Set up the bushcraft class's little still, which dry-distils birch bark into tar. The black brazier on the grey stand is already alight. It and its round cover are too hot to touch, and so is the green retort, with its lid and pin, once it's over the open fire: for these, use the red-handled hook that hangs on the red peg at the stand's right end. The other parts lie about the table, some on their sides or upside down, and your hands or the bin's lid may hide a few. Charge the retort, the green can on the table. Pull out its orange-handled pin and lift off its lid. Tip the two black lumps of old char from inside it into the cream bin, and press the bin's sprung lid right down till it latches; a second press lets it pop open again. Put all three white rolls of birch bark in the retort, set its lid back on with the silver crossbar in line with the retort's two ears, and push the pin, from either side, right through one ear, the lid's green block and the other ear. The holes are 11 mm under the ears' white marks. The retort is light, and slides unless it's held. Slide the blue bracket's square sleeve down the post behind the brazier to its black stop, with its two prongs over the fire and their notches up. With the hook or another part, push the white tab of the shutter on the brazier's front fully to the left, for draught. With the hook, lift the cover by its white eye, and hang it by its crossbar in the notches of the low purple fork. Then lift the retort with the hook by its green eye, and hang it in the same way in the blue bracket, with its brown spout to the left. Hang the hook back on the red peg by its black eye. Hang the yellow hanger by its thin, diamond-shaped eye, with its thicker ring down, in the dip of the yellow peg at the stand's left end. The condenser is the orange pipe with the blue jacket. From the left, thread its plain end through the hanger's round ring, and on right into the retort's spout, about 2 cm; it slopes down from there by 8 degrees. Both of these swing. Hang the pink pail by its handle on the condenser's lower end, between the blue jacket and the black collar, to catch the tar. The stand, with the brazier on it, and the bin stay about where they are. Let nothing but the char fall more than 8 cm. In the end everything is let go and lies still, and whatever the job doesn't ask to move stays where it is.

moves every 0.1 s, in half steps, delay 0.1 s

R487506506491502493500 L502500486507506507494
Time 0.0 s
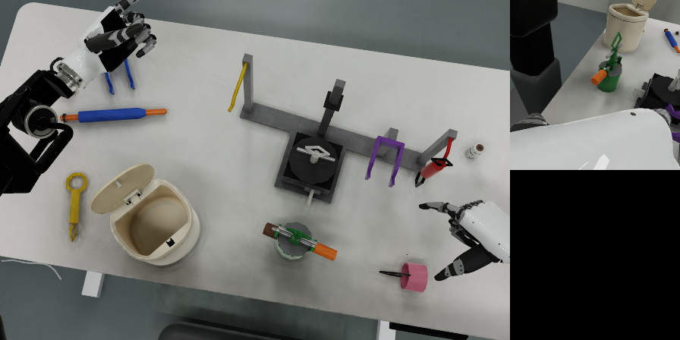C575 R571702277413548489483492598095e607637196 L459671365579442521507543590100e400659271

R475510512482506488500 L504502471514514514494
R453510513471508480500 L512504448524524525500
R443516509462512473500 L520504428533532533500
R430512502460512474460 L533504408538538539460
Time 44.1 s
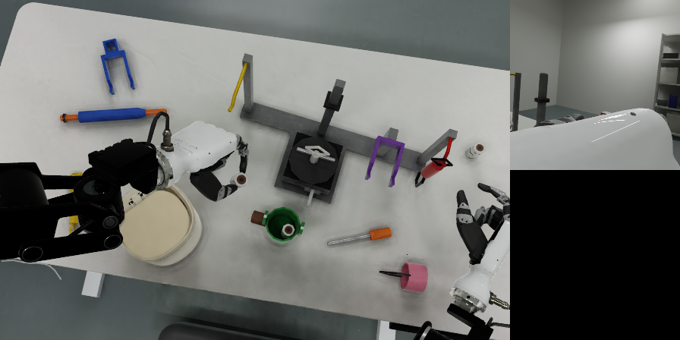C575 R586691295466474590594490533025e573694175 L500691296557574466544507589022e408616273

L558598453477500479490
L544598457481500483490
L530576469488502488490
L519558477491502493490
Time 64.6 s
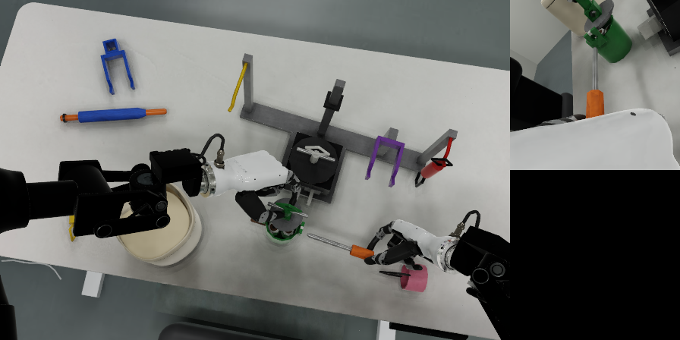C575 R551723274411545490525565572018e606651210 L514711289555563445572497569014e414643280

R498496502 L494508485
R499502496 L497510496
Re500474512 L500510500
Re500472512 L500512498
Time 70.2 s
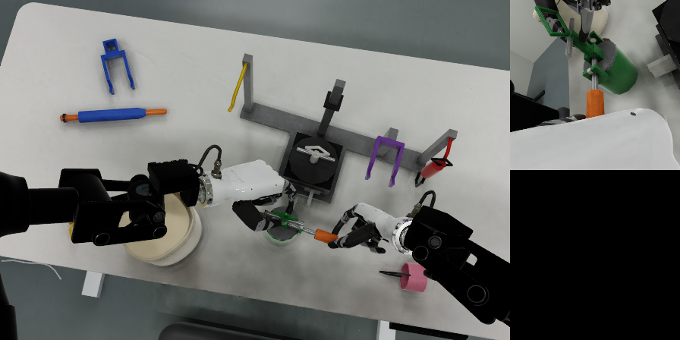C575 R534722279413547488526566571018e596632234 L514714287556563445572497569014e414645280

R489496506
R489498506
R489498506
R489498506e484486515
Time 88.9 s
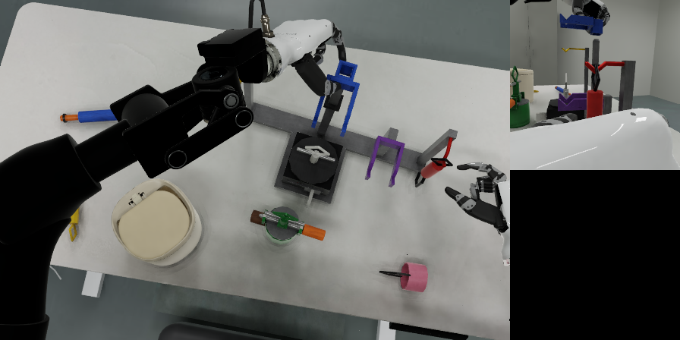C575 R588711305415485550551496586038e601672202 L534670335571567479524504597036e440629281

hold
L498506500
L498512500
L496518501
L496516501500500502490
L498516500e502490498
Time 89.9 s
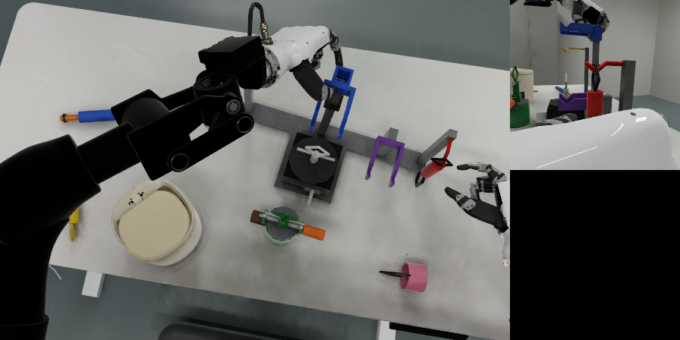C575 R588711305415485550551496586038e601672202 L533675336571568480524504597036e440629280

L500516500
L500516500
L500518500e504496499
L500518500e504494497
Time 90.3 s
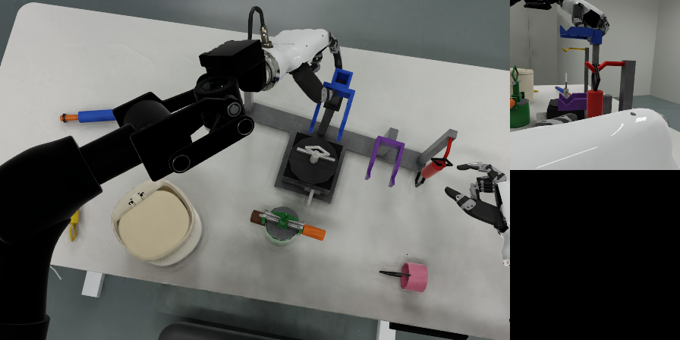C575 R588711305415485550551496586038e601672202 L533677336571567479524504597036e440630280

L500514500
L500514500
L500518500
L500518500
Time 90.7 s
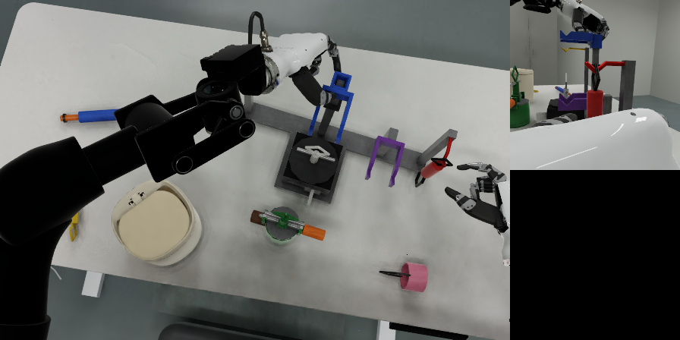C575 R588711305415485550551496586038e601672202 L533680336571568480524504597036e441630280

L500518500
L500518500
L498518500
L500516500
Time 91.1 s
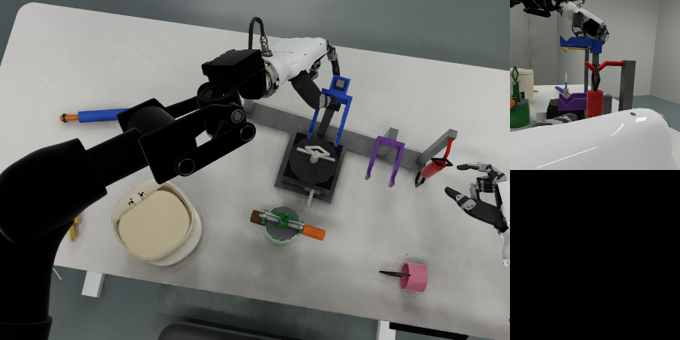C575 R588711305415485550551496586038e601672202 L533683336571568480524504597036e441631281

L500518500
L500518500
L498518500e504500499
L500518500e506500499
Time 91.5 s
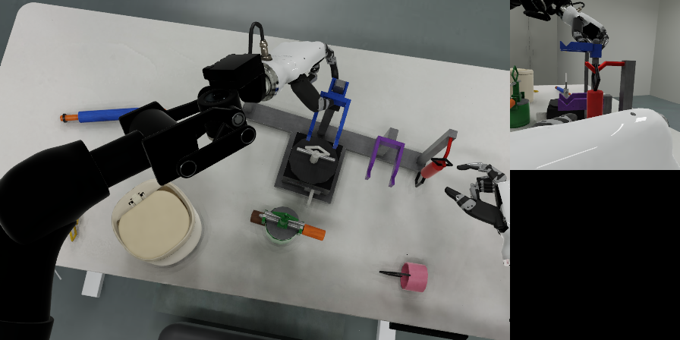C575 R588711305415485550551496586038e601672202 L533687336571568479524504597036e442633281

L500516500
L500516500
L500516500
L500512500
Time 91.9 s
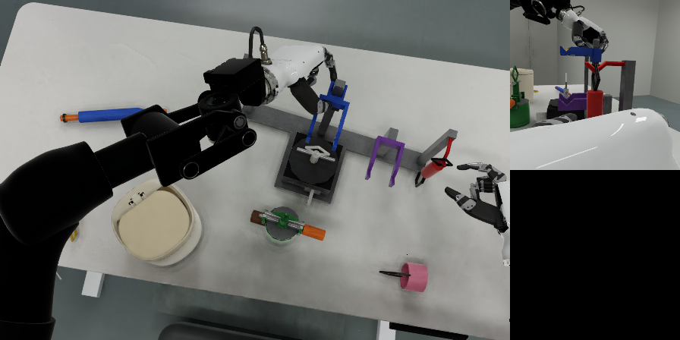C575 R588711305415485550551496586038e601672202 L533689336571568480524504597036e442633281

L500506500500500500526
L498502500502500500526
L500502500500500500513
hold
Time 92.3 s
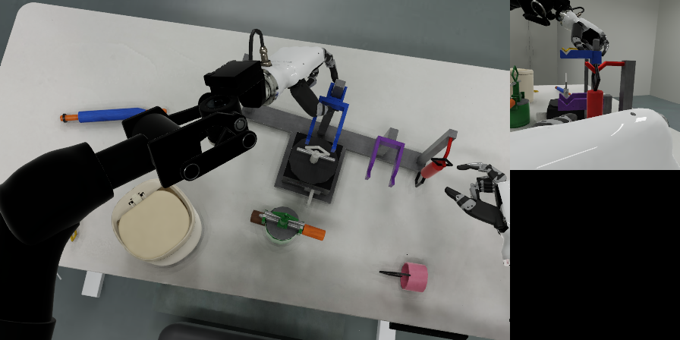C575 R588711305415485550551496586038e601672202 L533689336571568480524503597048e442634281

hold
hold
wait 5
R487498508 L496482503
R472496516 L492462503
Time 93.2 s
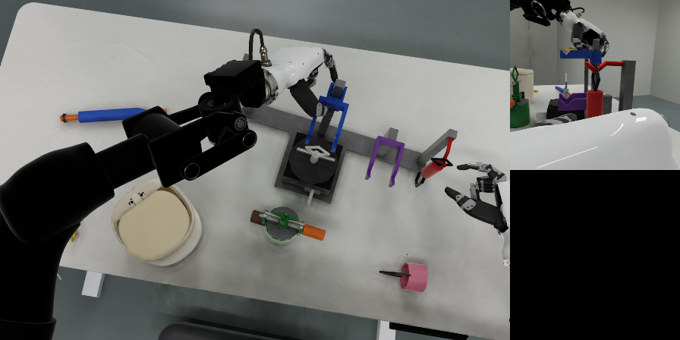C575 R587711305415485550551496586038e601672202 L533689335570568479525505597048e442632281

R464492519 L487442508
R464492519 L483436509
R470492517e492516499 L448446506495500507500
R472494514e490518498 L417458500490498514500
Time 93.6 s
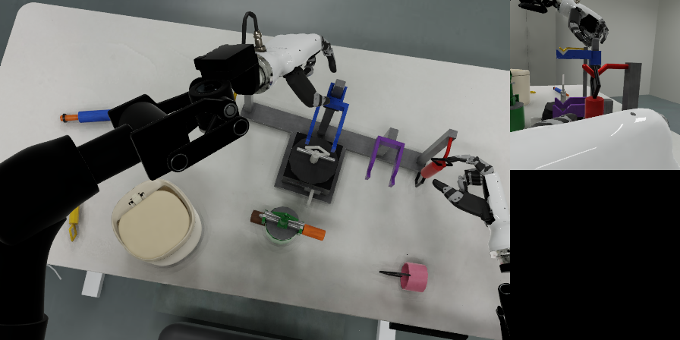C575 R581709309415485550551495586038e600673202 L528678335569569477525508596048e436626280

R480504503498498502465 L393466502488496516500
R492502499500498500465 L384472497486498516500
R500500500500500500489 L376486498485496518500e437452481
R500500500500500500492 L376496496485496518500e442456478
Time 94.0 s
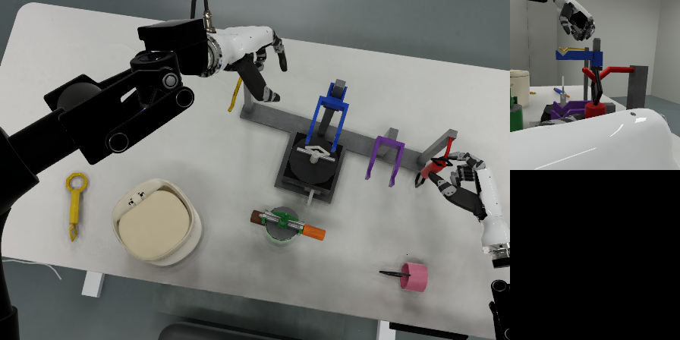C575 R579710310414485550551496586021e599674202 L505674334560574469522522595048e423619278

R500500500500500500492 L376508494488498516500
R500500500500500500492e493514493 L379518492488498514500
R500492500e495510491 L379530490488498514500
R493494497 L381534491490496514500
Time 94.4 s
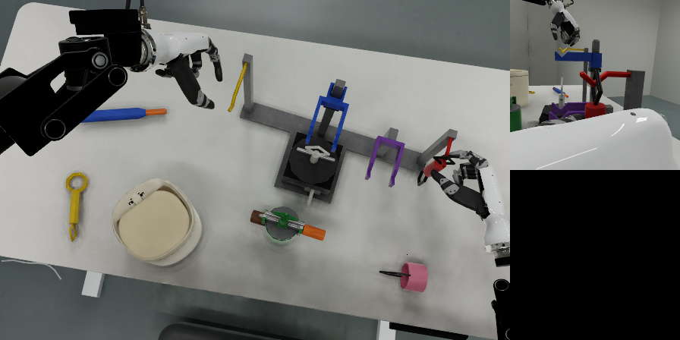C575 R579709310415485550551496586021e599675201 L480678331552577462519533592049e412614274

R498482500 L381542491492496511500e450494477
R504478501 L385544491491498509500e452500479
R499486482 L390540494493498509500
R492492461 L400538497497498505500
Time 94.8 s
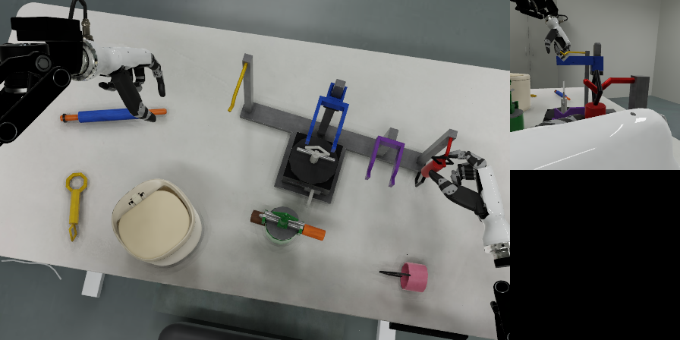C575 R578706308414485550551496586021e600673198 L457687329546578458515540590049e402615270

R489498451 L425528497
R489498451 L445520496
R496500470e496500470 L473510498
R502500490e494508485 L488506500
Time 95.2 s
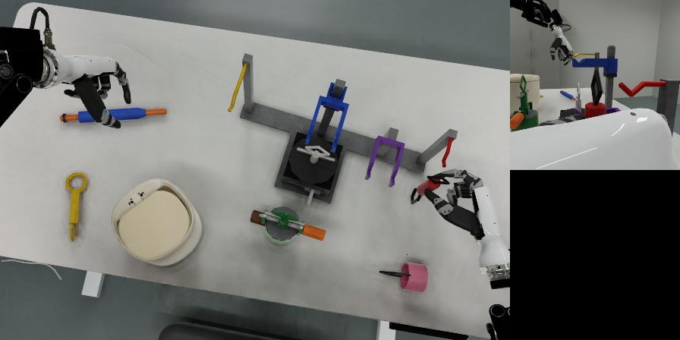C575 R576706300414485550551495586021e601671192 L445691329546578457514541590049e396617268

hold
hold
R500494502
R500494502
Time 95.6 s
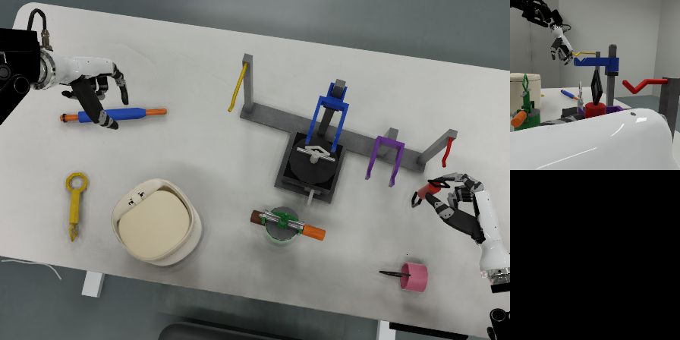C575 R576706300415485550551496586021e600672191 L445691329546578457515541590049e395617268

hold
hold
hold
R486494490
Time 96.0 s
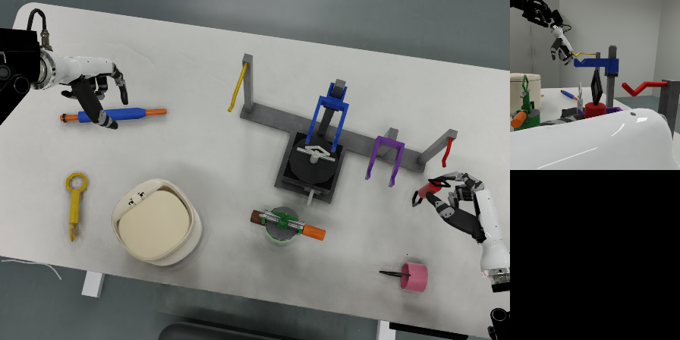C575 R576706300415485550551496586021e600671190 L445691329546578457514541590049e395617268

R473488480
R451480469
R436474461
R410476469
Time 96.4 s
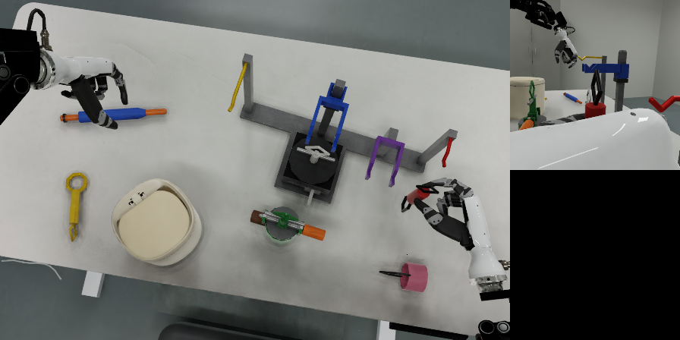C575 R563701294415485550551495586021e600671187 L445691329546578457514541590049e395617268

R396480481
R387484501
R387488517
R399488527
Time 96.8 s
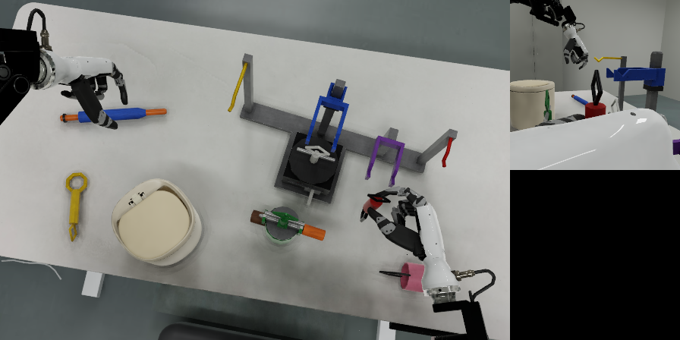C575 R543701293414488550551496586021e598675187 L445691329546578457514541590049e395617268

R411490529505500505490e452574531
R445508522e451564511
R470526513
R489540510
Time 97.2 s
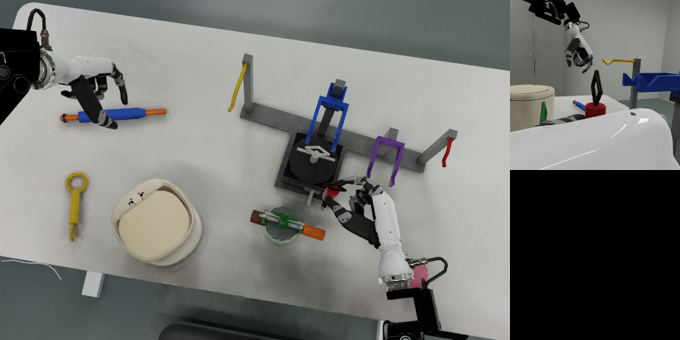C575 R531704298415485550551495586021e590687192 L445691329546578457514541590049e395617268

R493538507
R485522508e469528495
R475506510e465530497
R471504508
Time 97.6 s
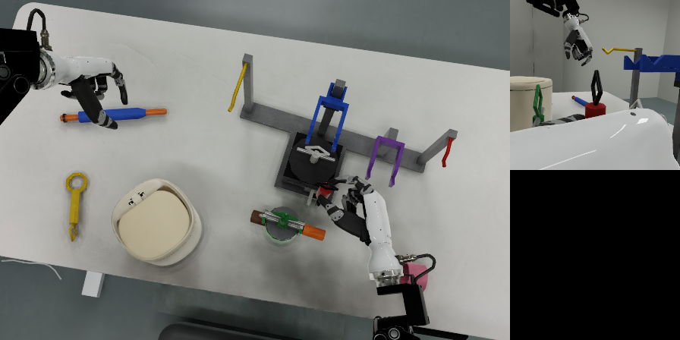C575 R528707299415485550551495586021e586691193 L445691329546578457514541590049e395617268

R473502510
R473498510
R473496510e470522502
R473498510e466524501
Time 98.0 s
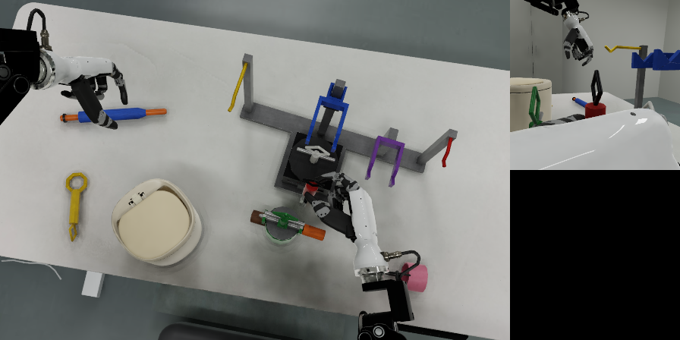C575 R523707301414485550551494586021e581694194 L445691329546578457514541590049e395617268

R471504508
R482502505
R494498503
R505492491
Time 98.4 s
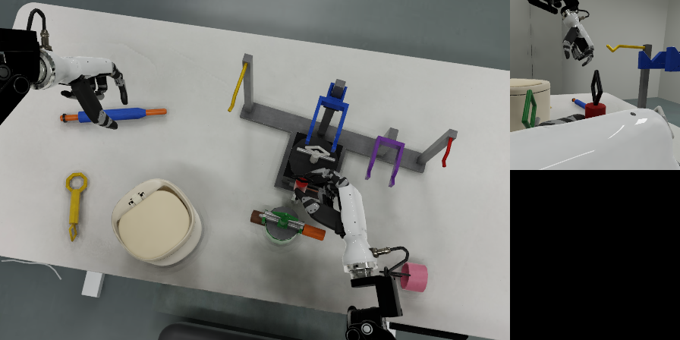C575 R520707302415485550551496586021e578697193 L445691329546578457514541590049e395617268

R513484480
R515468480e508492473
R512456484e507492477
R508442489512500498490
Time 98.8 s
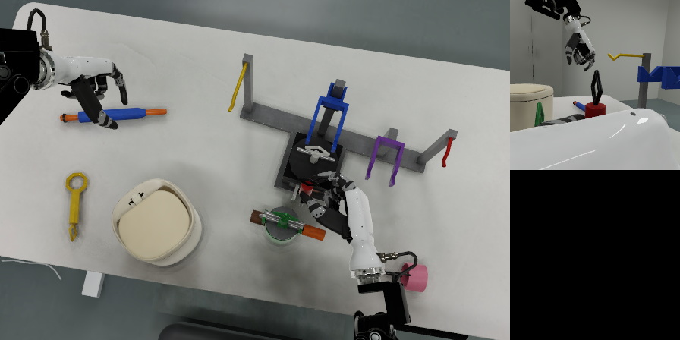C575 R522701299415484550551496586021e579696191 L445691329546578457514541590049e395617268

R513434494525498494490
R512442502535498491490
R509452509542500486490
R498480516532504487490e469522511
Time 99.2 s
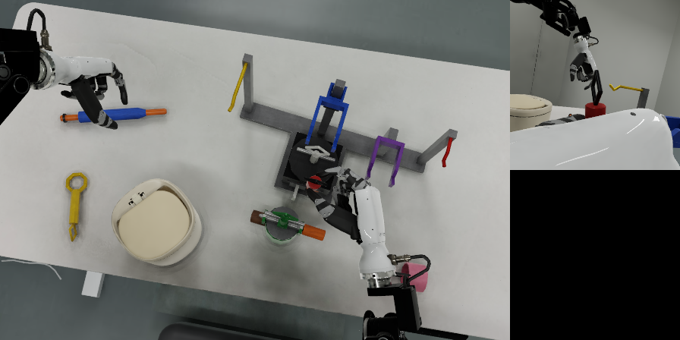C575 R524688299413478544549471582021e579695190 L445691329546578457514541590049e395617268

R485498518523504489490e457528512
R485504510510502497490
R499500506
hold
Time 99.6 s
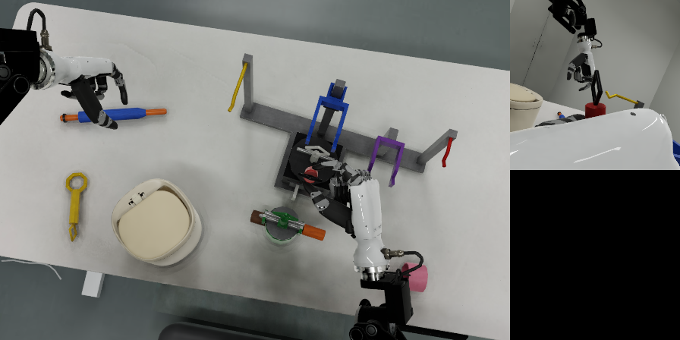C575 R522688301413478544549461578021e575698192 L445691329546578457514541590049e395617268

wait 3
R504498514502498502490
R508498525
R508494529502498500490
R508490529502496502490
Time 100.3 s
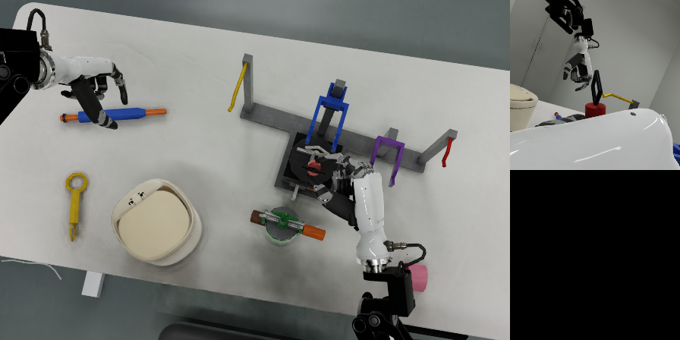C575 R524687306412477542548461578021e575699195 L445691329546578457514541590049e395617268

R505480521e496504517
R502472514e498502510
R499472504
R498472500
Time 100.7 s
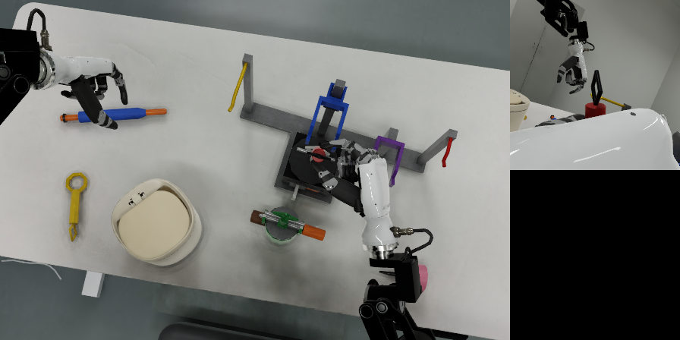C575 R525683308412476542548461578021e575699198 L445691329546578457514541590049e395617268

R500476500
R500478500
R497474494
R496468488
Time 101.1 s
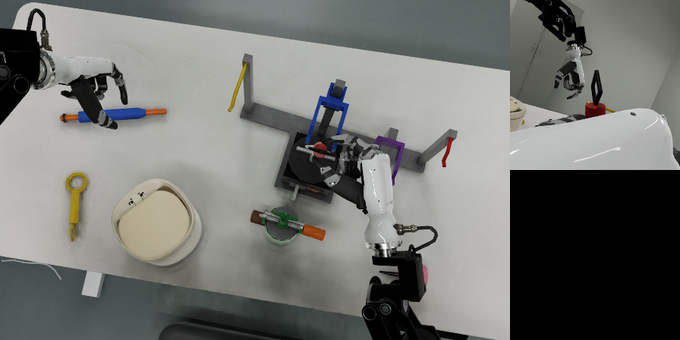C575 R525678308412476542548461579021e576698198 L445691329546578457514541590049e395617268

R491480469
R488496449
R510506442
R532506443
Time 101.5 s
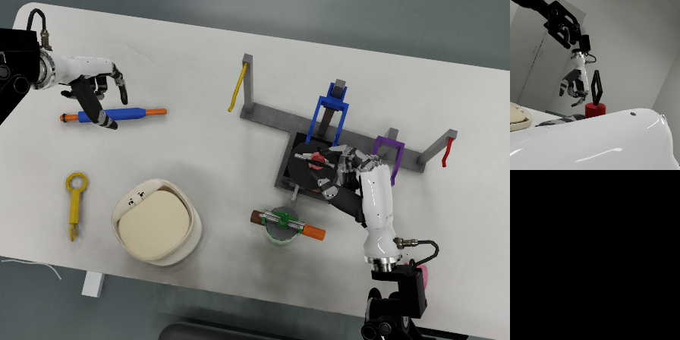C575 R524675300412475541548460578021e578696192 L445691329546578457514541590049e395617268

R550508454
R560508467
R563510473
R560510471497502496490
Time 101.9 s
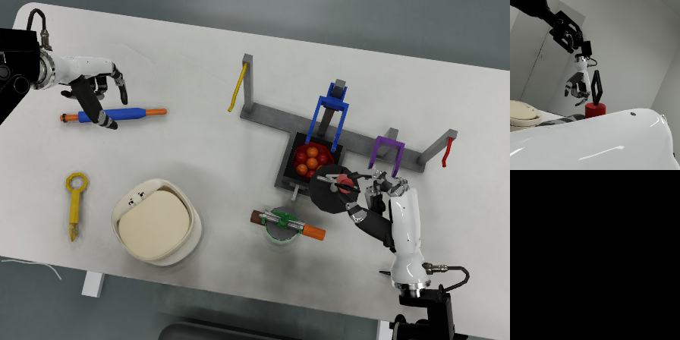C575 R536674292413475541548460578021e583690182 L445691329546578457514541590049e395617268

R555512478
R550510482
R541508490
R533508493
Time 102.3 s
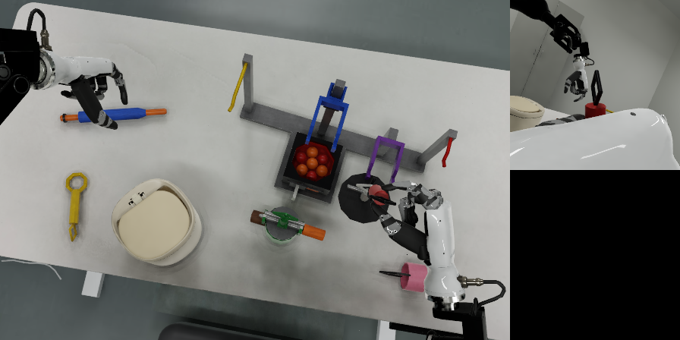C575 R547675289413476543549460578021e587684176 L445691329546578457514541590049e395617268

R521506495
R514506496
R506504497
R502504500
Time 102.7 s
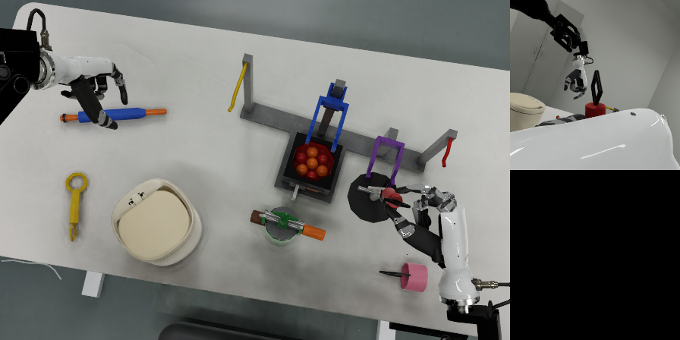C575 R550676289413476543549460578021e588682175 L445691329546578457514541590049e395617268

hold
hold
hold
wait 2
R504502514
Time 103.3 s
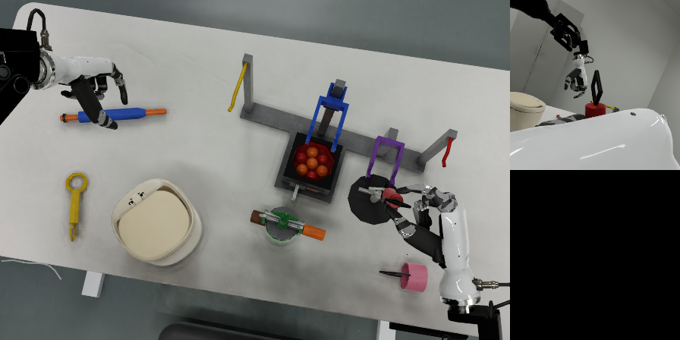C575 R551676289413477543548460578021e588683177 L445691329546578457514541590049e395617268

R508502527
R509500535
R509498535
R509500531
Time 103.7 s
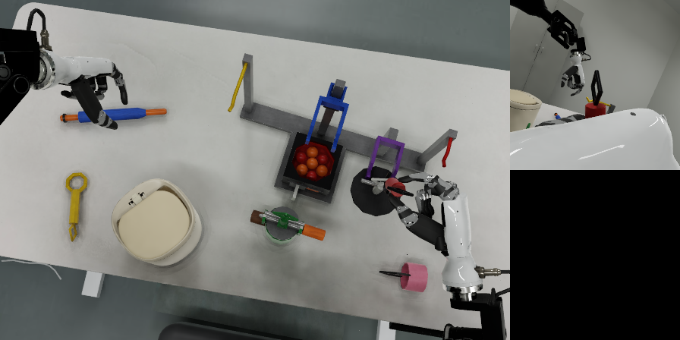C575 R552677295412477543548460578021e589684180 L445691329546578457514541590049e395617268

R508502529
R505508519
R501512510
R499518504
